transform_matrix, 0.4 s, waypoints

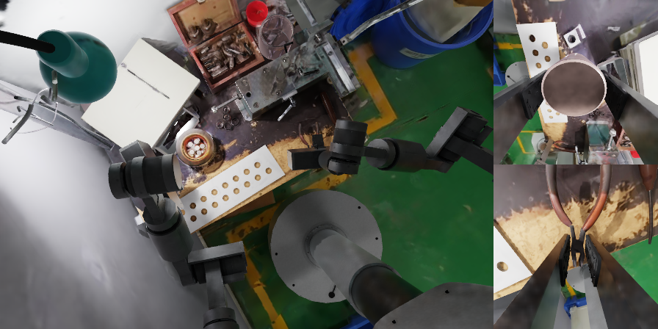R 425 -40 42, 15 -7 -99, -42 -91 0, 17. L 546 338 170, 0 0 -100, 100 0 0, 58. Camera 454 157 1025, 3 -1 -100, -49 -87 0
right matrix: 0.896 -0.416 0.153 0.425 -0.410 -0.909 -0.068 -0.040 0.168 -0.002 -0.986 0.042; gripper: 0.017
left matrix: -0.004 1.000 -0.005 0.546 1.000 0.004 0.004 0.338 0.004 -0.005 -1.000 0.170; gripper: 0.058

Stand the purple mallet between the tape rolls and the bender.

right matrix: 0.842 -0.520 0.144 0.421 -0.513 -0.854 -0.086 -0.006 0.168 -0.002 -0.986 0.047; gripper: 0.000
left matrix: -0.004 1.000 -0.005 0.545 1.000 0.004 0.004 0.338 0.004 -0.005 -1.000 0.170; gripper: 0.017
